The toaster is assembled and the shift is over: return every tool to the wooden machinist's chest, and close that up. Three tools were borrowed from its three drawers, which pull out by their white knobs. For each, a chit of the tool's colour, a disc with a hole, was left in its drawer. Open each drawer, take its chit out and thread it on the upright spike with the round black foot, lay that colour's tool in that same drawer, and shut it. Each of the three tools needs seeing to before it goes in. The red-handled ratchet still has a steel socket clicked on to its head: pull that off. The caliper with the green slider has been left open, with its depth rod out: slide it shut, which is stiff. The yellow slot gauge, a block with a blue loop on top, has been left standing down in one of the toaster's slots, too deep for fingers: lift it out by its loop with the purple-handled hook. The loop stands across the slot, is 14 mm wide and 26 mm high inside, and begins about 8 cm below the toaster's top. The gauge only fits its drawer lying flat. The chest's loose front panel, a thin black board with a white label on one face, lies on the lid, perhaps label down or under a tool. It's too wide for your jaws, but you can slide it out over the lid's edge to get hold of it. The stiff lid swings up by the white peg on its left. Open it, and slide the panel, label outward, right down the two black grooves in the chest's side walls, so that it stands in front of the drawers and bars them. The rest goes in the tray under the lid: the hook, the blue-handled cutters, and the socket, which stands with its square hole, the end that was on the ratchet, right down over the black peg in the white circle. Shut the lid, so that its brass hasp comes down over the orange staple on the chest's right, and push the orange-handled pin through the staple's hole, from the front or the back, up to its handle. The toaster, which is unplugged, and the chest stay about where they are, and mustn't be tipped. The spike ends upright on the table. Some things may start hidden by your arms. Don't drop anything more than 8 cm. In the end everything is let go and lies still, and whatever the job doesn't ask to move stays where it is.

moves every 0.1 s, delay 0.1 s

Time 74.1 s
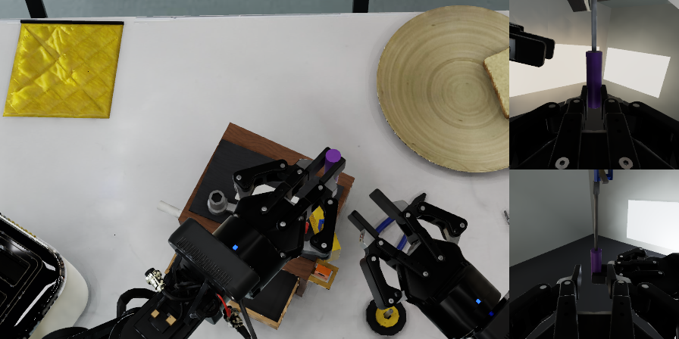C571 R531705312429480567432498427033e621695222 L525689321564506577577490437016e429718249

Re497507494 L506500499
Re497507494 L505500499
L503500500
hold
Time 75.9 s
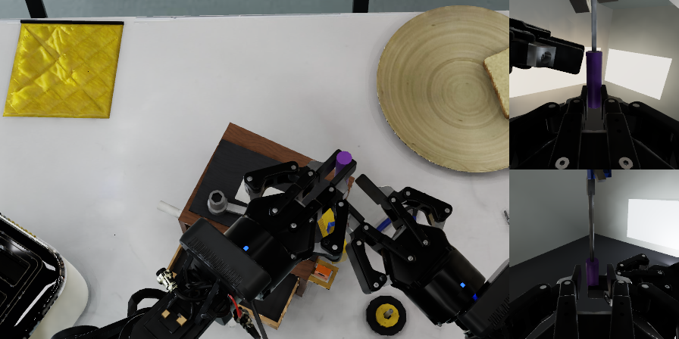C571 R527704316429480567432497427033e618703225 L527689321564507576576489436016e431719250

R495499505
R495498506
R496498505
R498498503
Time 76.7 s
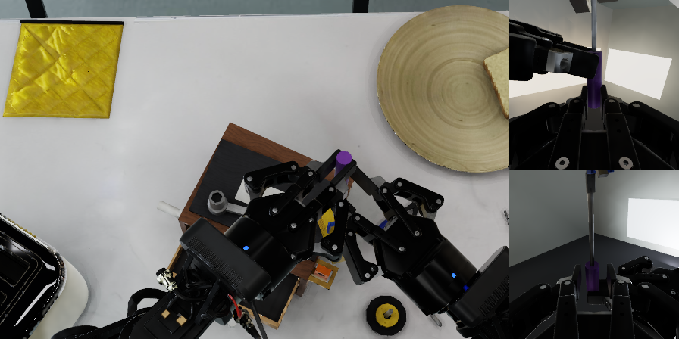C571 R525704318429479567432497427033e616705227 L527689321564507576576489436016e431719250

R499500500500499500467
R500500500500500500479
R499499499500499500485
R499500499500499500485
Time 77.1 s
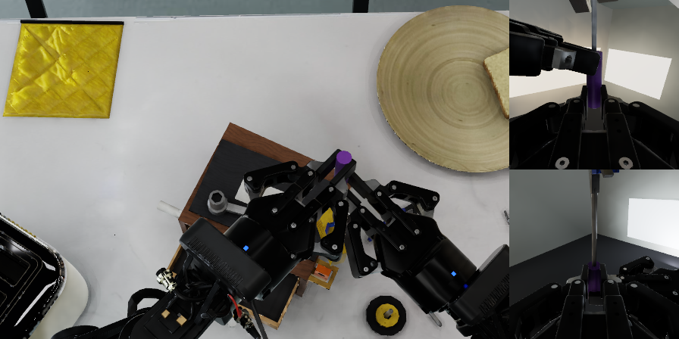C571 R525704319429480567432497427015e616705228 L527689321564507576576489436016e431719250

R499500499500500500485
hold
hold
hold
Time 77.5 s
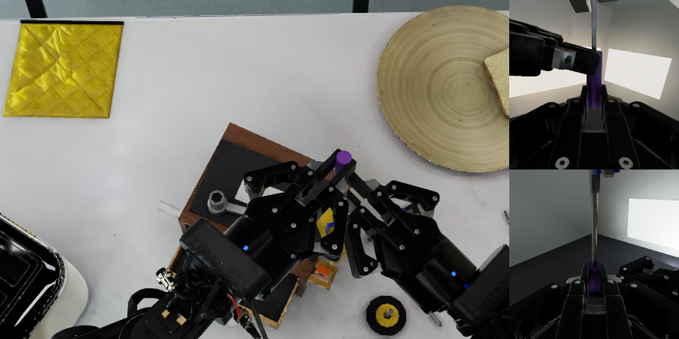C571 R525704319429480567432497427015e616705228 L527689321564507576576489436016e431719250

hold
L500500499500501500519
L500500499500501500519
L500500500500500500514
R502500502
R502500502
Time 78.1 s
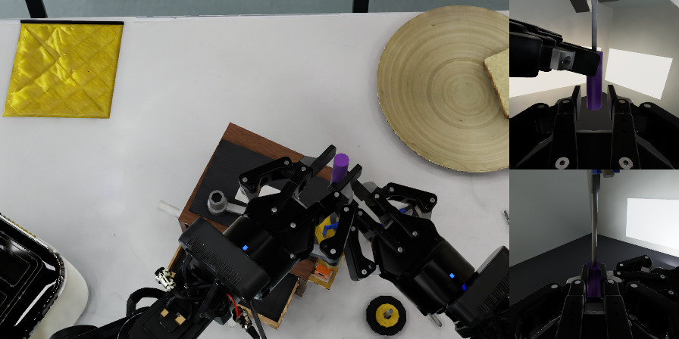C571 R524704318428479567432497426015e616705228 L527689321565506576576489436033e431718250

R502500501
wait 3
L494500494
L490499489
L489502490
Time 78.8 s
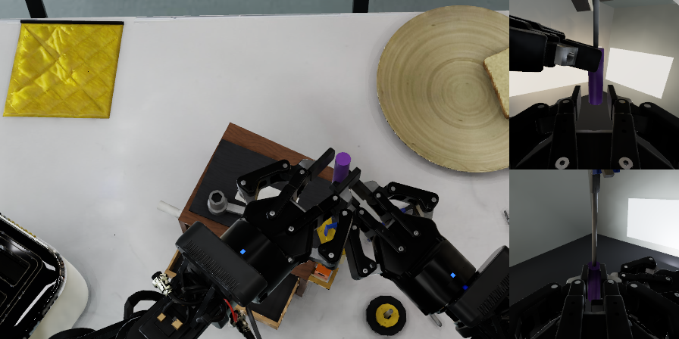C571 R525704318429479567432497427015e616705227 L526688319565506576576489436033e430719249

L490502492
L491502494
L493502496
L494502496
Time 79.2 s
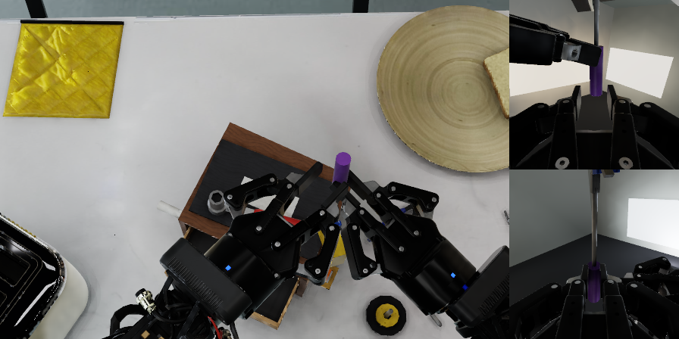C571 R525704318429479567432497427015e616705227 L523688315565506576576489436033e426719245

L494501496e500504490
L494501496e500505489
L495502495
L497501498
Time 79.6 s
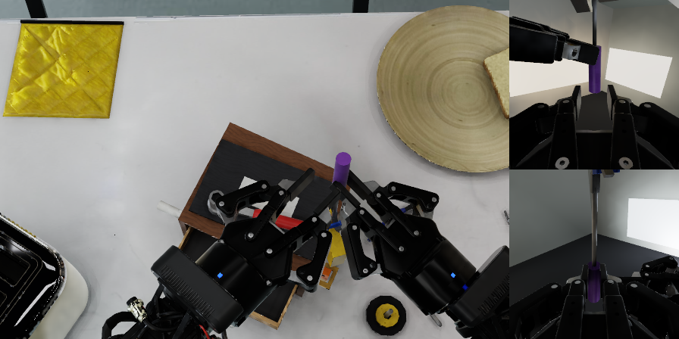C571 R525704318429480567432497427015e616705227 L521688313565506576576489436033e426720243

L498501500
hold
hold
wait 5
R488500499501496500490 L502498488504506497540
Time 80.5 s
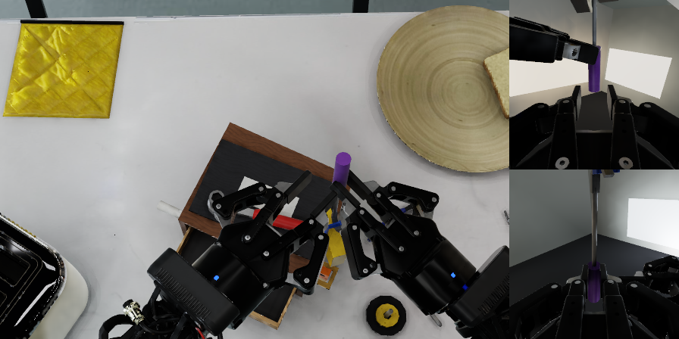C571 R525704318429479567432497427015e616706228 L520688313565506576576489436033e424719241

R476499498503491500490 L503496476509512494540
R470497497504489500490 L492503475511512495540
R471497498503490500490 L483507478511511496522e457474482
R474497498503491500490 L474516484507508499510e458469483
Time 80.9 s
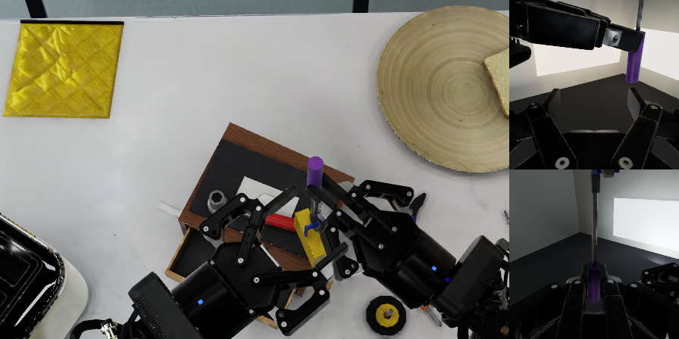C571 R516704317422478558441499420015e614709233 L520685303576489564563492423080e415715236

R478497498503493500490 L467520491505504502500
R480498498502493500490 L466522492504503502500
R486498498502495500490 L479517495502502502500
R487498499502496500490 L485525501499501503500
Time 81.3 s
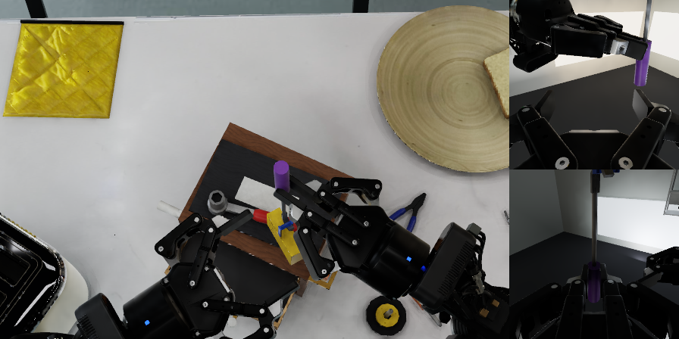C571 R508703316416477549449502414015e610712239 L509691298581484556557499418086e402705228

R483498497502494500490 L485530503499501503500
R480498497502493500490 L483536505498500504500e493490499
R486498498501496500490 L489524503e494491503
R493498499 L492523507500500503500
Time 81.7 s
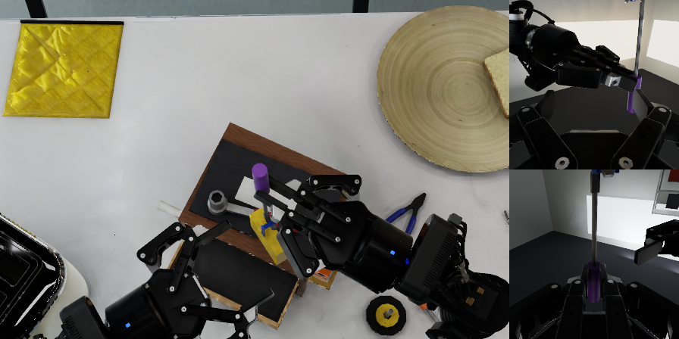C571 R502703315413476543455504411015e608714243 L504701298582487556556499417086e400702226

R497499499 L494529508499501503500
R498499498 L494535509498501504500
R498499498e502496504 L496522506
R498499498e502496504 L497522507499500502500
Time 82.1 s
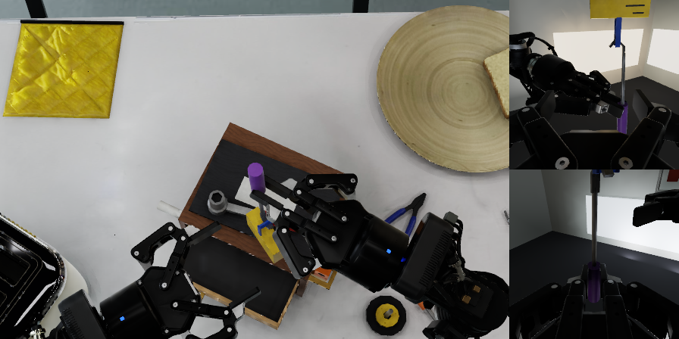C571 R501703315413476543455504411015e607714243 L501712301583492555555500417086e401703227

L497529508499500502500
L496533509499500503500
L498522507
L498518506500500501500
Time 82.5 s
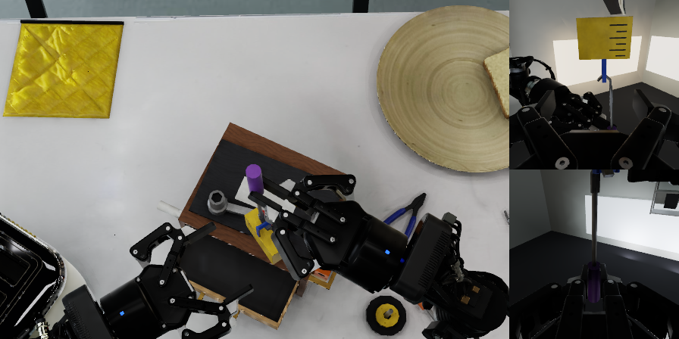C571 R501703315413476542455504411015e608713244 L499724304583495555555500417086e403706229

L499518504500501501500
L499517504499501502500
L499512504
L499510503
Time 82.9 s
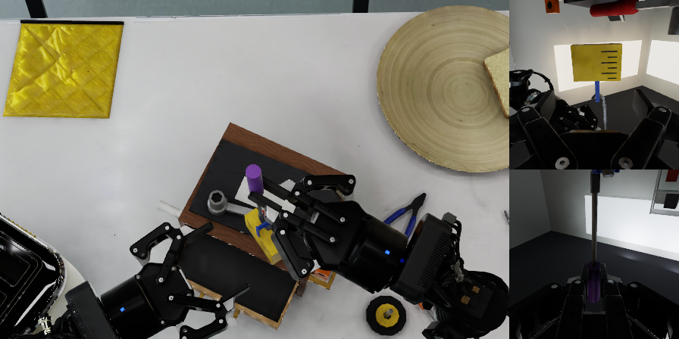C571 R501703315413476542456504411015e608713244 L498731306584498555555501416086e405708230

L500509502
L501507502500500501500
L501506502
L500506502
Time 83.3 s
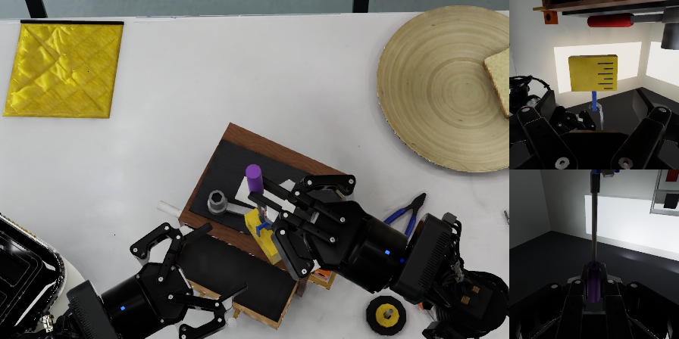C571 R501703315413476542456504411015e608713244 L498734306584498555555501416086e406709231

L500507501
L500505501
L501502501
hold
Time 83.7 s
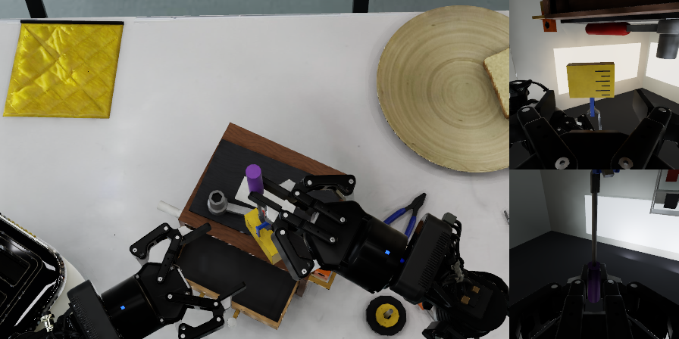C571 R501703315413476542456504411015e608713244 L497736307584499555555501416086e408710232

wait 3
L510500504500499500500
L517501508500498499500
L519499508500498497500
L512499505
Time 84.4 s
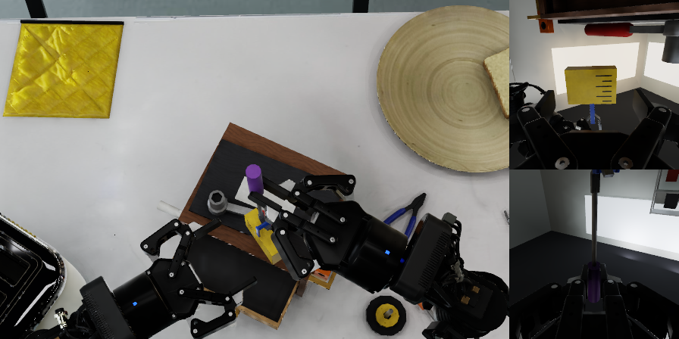C571 R501703315413476542456504411015e608713244 L502737309582498557557500418086e410712233

L510499504
L509500505500499499500
L509500505
L508500504
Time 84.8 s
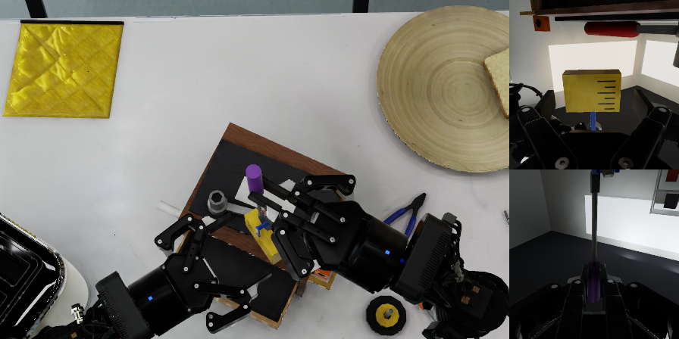C571 R501703315413476542456504411015e608713244 L506737311582496557557499418086e413714234

L506500503500499500500
L506500503
L506500503e501499508
L506499504e501498509
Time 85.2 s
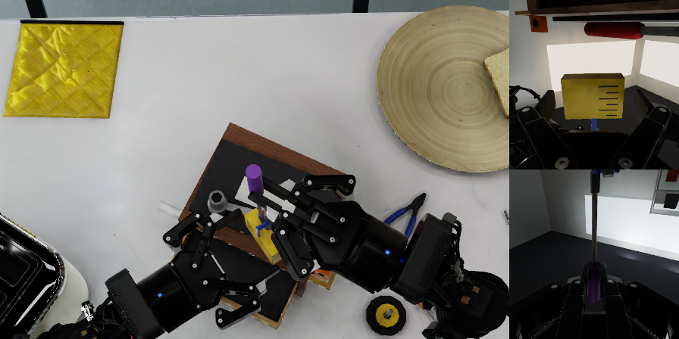C571 R501703315413476542456504411015e608713244 L508737312581497558558499419086e414715235

L502498505
L501499502
hold
hold
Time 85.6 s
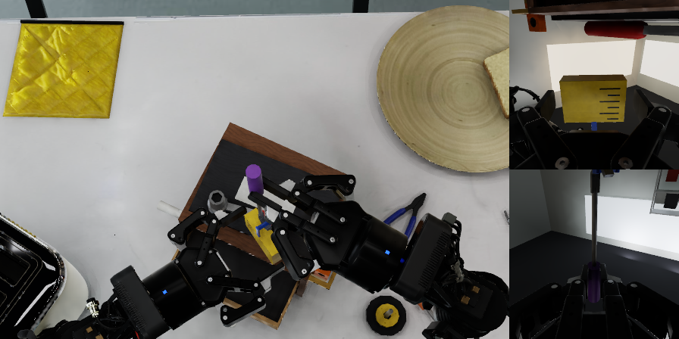C571 R501703315413476542456504411015e608713244 L509737313581496558558499419086e415715237

hold
L500500500500500500460
L500500500500500500460
L500500500500500500460
L500500500500500500460
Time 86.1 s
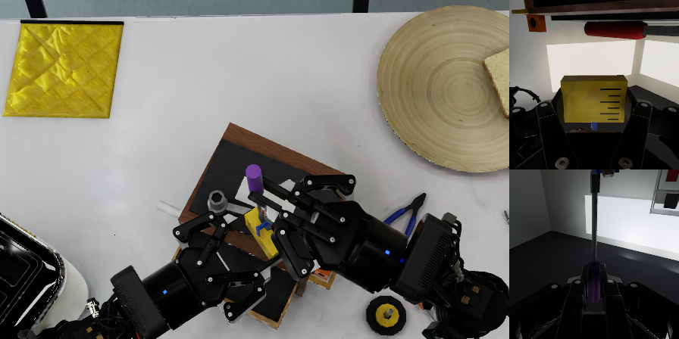C571 R501703315413476542456504411015e608713244 L509737313581496558558499419065e415715237

L500500500500500500460
L500500500500500500460
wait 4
R500505500
R500510500
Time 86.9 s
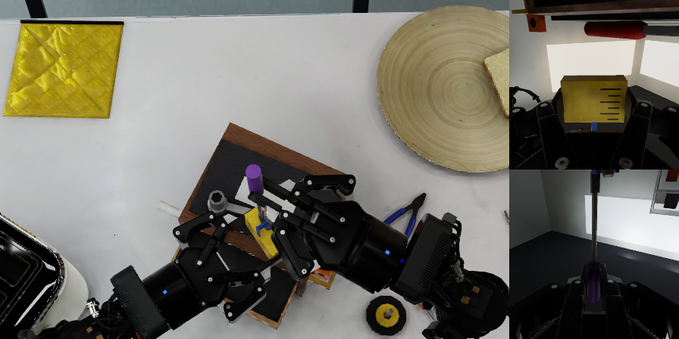C571 R501703315413476542456504411015e608713244 L509737313581496558558499419065e415715237

R498511504
R496508506
R496504505
R496502505
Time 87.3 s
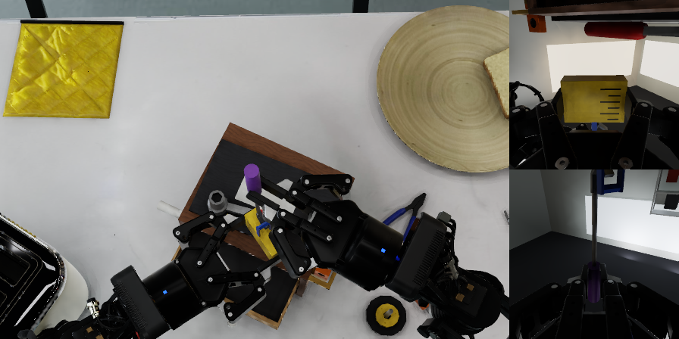C571 R500706316413476542455504411015e606715245 L509737313581497558558499419065e415715237

R496501506
R496501506
R495501506
R496501504
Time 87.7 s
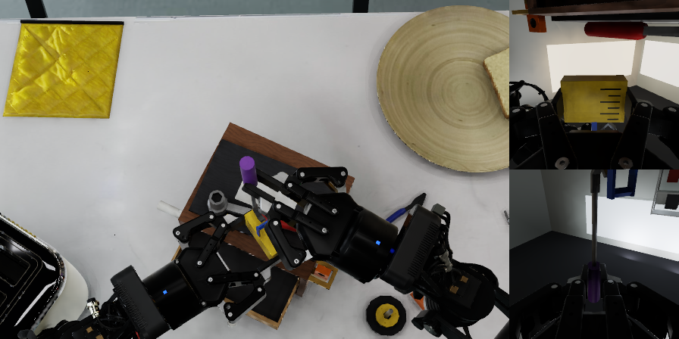C571 R499707319413476542455504411015e605715247 L509737313581497558558499419065e415715237

R498500501e500497505
Re502496503
hold
hold
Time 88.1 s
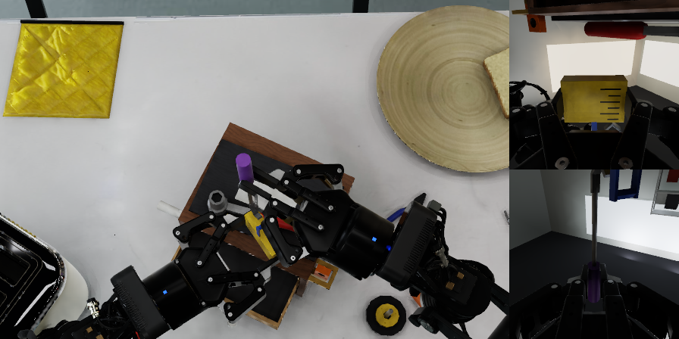C571 R498707319413476542456504411015e605714248 L509737313581497558558499419065e414715237

hold
R513503507497500496490 L497505500493502502490
R526506513495501492490 L493511499485504504490
R530514513494503489490 L491509499485504506490
R528524507493502489490 L492507499488504506490
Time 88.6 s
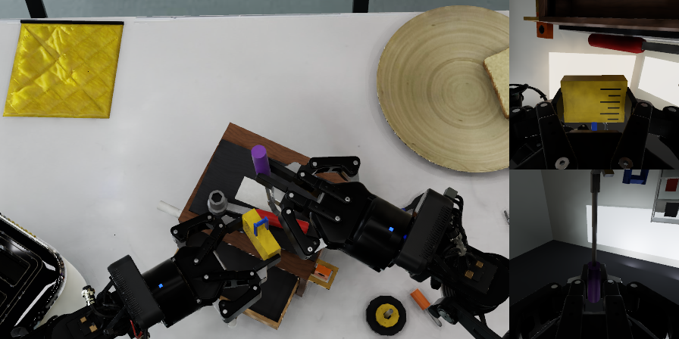C571 R506710323412487545455502411015e609709247 L507741313583510555556487418065e412712238

R522522503494501491490 L494505498491503505490
R523525504493503490490 L494505498491503506490
R525527502492502489490 L494505498490504507490
R523525501493502490490 L494503499491503507490
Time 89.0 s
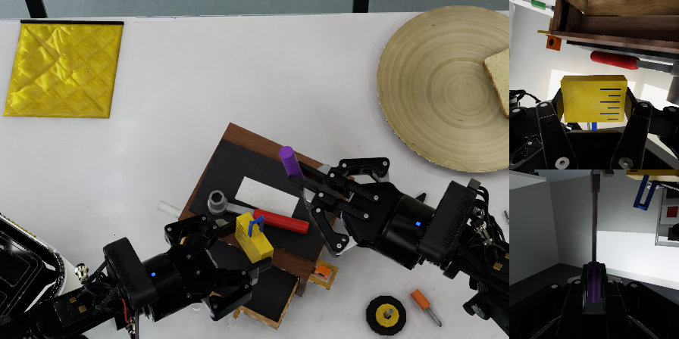C571 R514719324411502547453500411015e614704245 L506744313584523549553480418065e408708240

R523525501493503491490 L495503499492503507490
R524528499491502490490 L495504498491503508490
R523527499492502490490 L495503498492503508490e494484513
R524525500493502491490 L495502498493503508490e495483513
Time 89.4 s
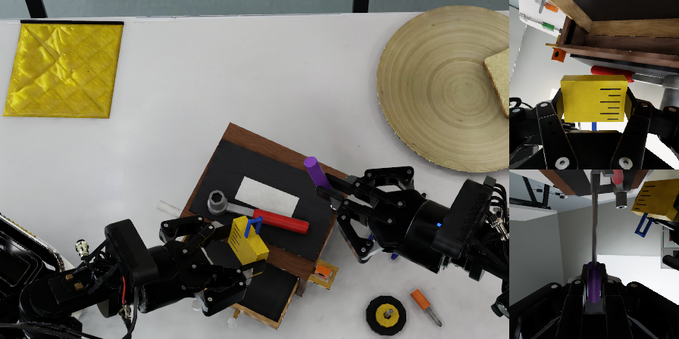C571 R525731323415521548451497413015e617697243 L504747311583540539552472419065e405702245

R525526498492502490490 L494501501493502510490
R524525498493503491490 L495501500493502509490
R523523498493503491490 L496501498493503509490
R525527496491503490490e504486500 L495503498493502510490
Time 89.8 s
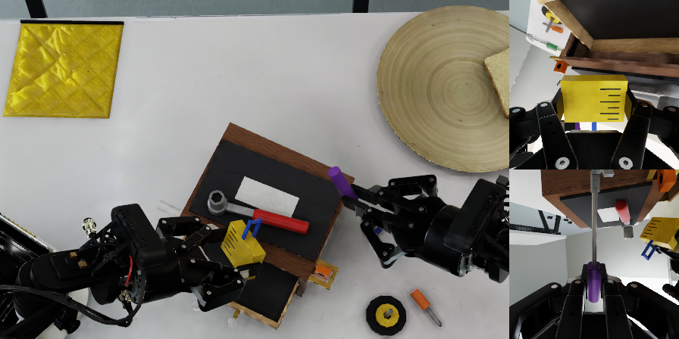C571 R534740322419535548448495415015e619694241 L502749311578553532553470421065e404697249

R524524497493502491490e503486501 L496501500494502509490
R526523498493502490490 L496502499494502510490
R527525497492503490490 L495503499494501511490
R525523497493503491490 L497502497495502510490
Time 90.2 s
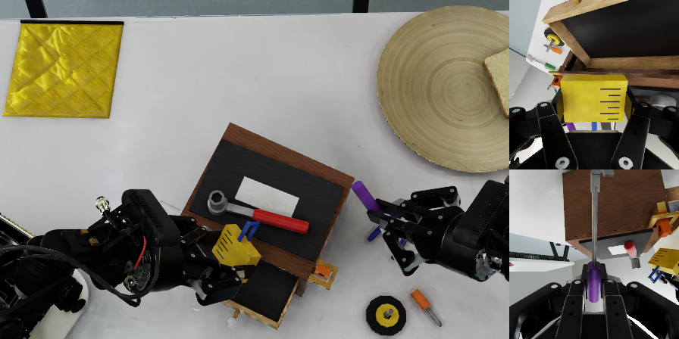C571 R545752320428553545443493418015e620689242 L500752310568569523557470423065e406693254

R524523496493502491490 L496502497495502510490
R526524495493502490490 L496503497495501511490
R525522496493503491490 L496502498496500511490
R525522495493503491490 L496502496497500511490e506484516
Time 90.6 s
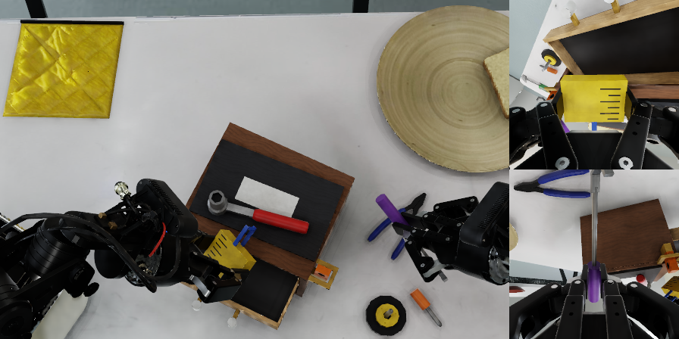C571 R556762318438567541440492421015e620688242 L497755308556581516561473425065e408690259

R526523494492502490490 L495503495497500511490e507480518
R524521495493502491490 L493498502499499511490
R523521496493503491490 L492500500499498511490
R524524493492503490490 L492504495498497512490
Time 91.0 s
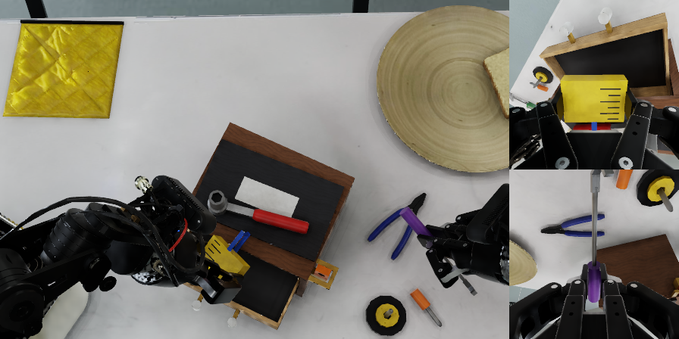C571 R567771315449579535436492424015e620687244 L494757307541590513567480428065e411685265

R521521495493502492490e498497509 L494504495498498511490e509481515
R521521495493502491490e497498511 L494504495500497511490e510475517
R524522495493502489490 L491498504504494512490
R518519495494502492490 L494499500502496510490
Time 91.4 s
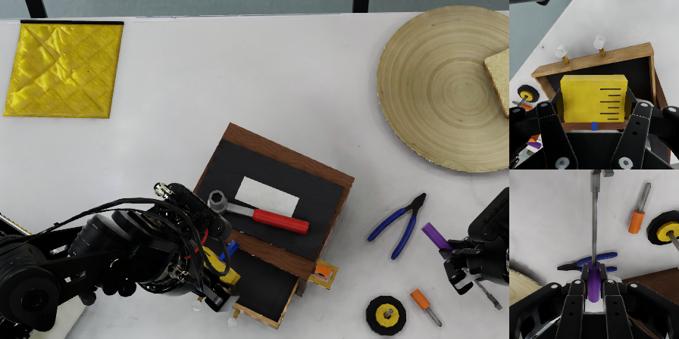C571 R576780312461588528433494426015e619688247 L490760304526596513574489433065e414680270

R514524496495501493490 L495503497502495510490
R513530496495501493490 L493505498503492511490e533443525
R507522497496501496490 L499493508505495507490
R501516499 L506497514500499507490
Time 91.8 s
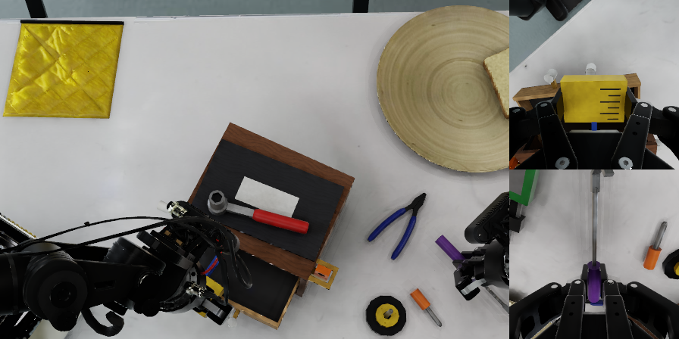C571 R583789310471593522430495428015e617691250 L485764301509599514581501442065e422669276

R500517501 L501516502491498510490
R500513499 L502513502495499506490e530492510
R499506497 L507505508498500502490e524490507
R500502498e500496503 L509501513498501501490
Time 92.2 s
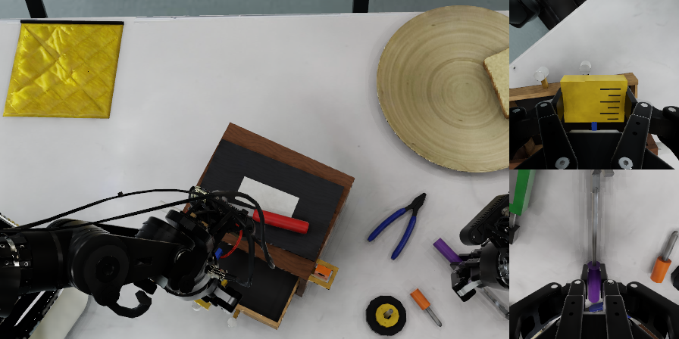C571 R583794310472593522430495428015e615694251 L485768304499600507583504444065e434664281

Re500495503 L508503513
R502499502 L506505508498500501490e520495504
R501499502 L504505505e521491503
L507500509500501501490
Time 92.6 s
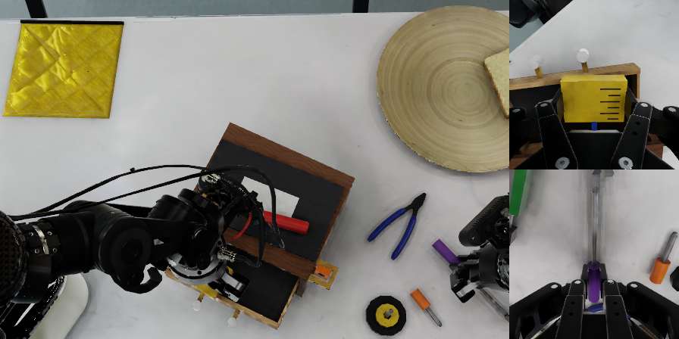C571 R583794310471593522430495428015e615693252 L487770307498600504583504444065e441663283

L506500507
L504502505499500501490
L503503504e514496501
L502503502498500500490e513495501
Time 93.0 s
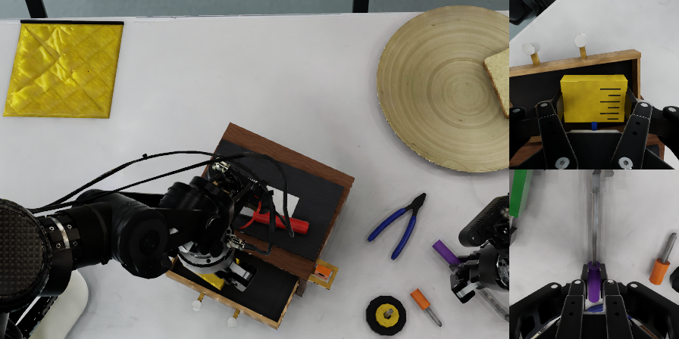C571 R583795310471593521430495428015e615693252 L488771310496600503583505444065e445662283

L504499503
hold
hold
hold
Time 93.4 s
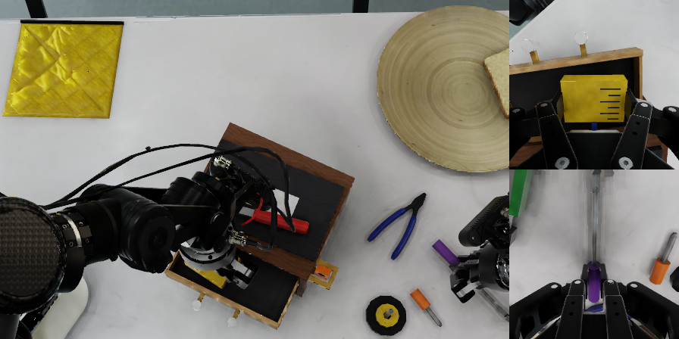C571 R583795310471593522430495428015e615693252 L489771311497600503583504444065e448662284

R501500500500500500515 L501508500
R500500500500500500515 L501516502
R500500500500500500512 L501517499
L501514497
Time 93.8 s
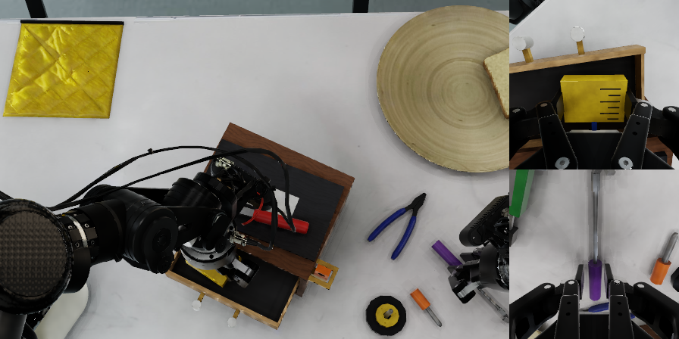C571 R583795310472593522430495428028e615693252 L489775312497600503582504444065e449664284

L501508498
L500504498
R501491498
R502484497
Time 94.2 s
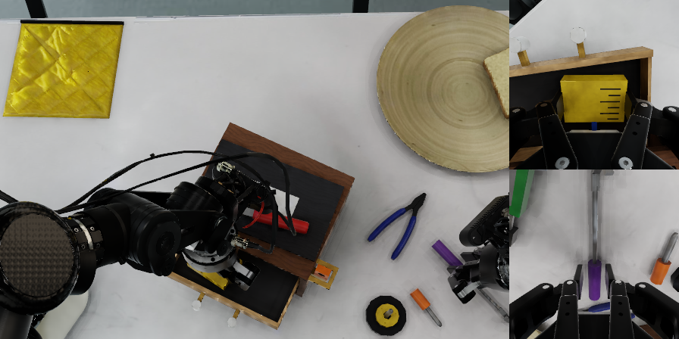C571 R583794309471593521430495428029e615692252 L489777311497600503582504444065e449666284

R503482500
R502490500
R501492500
R501491499
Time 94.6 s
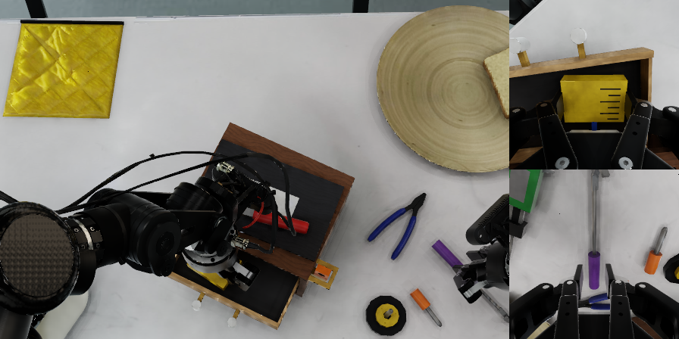C571 R584789309472593522430495428029e617689250 L489777311497600502583504444065e449666284

R501491500
R501492500
R501493499
R501493500
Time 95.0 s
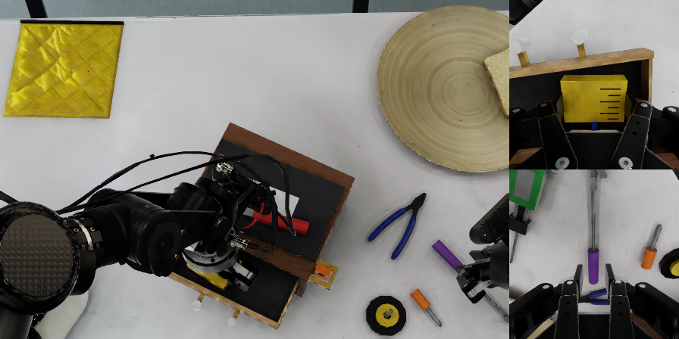C571 R584785309472593522430495428029e618687249 L489777311497600502582504444065e449666284

R501493500
R500494500
R500497500e500494502
Re500495502
